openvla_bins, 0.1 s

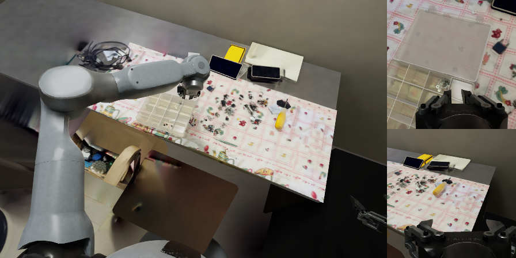R 508 194 624, -3 -47 88, 100 -2 2, 101. L -30 -137 949, -11 15 98, 99 6 11, 21. Camera 879, 0 -45 -89

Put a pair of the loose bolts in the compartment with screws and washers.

128 128 128 128 128 128 255 138 132 125 129 126 119 52
